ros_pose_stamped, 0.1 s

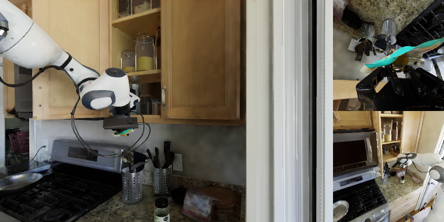R 693 79 431, 57 39 -72, -57 82 -1, 31. Camera 42 -482 546, 89 45 -1, 45 -89 0
pose: {position: {x: 0.6927, y: 0.0792, z: 0.4312}, orientation: {x: -0.280, y: 0.885, z: 0.107, w: 0.357}}
gripper: {position: 0.0314}

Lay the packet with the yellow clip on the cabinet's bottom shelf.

pose: {position: {x: 0.6993, y: 0.0779, z: 0.5059}, orientation: {x: -0.234, y: 0.889, z: 0.098, w: 0.380}}
gripper: {position: 0.0000}
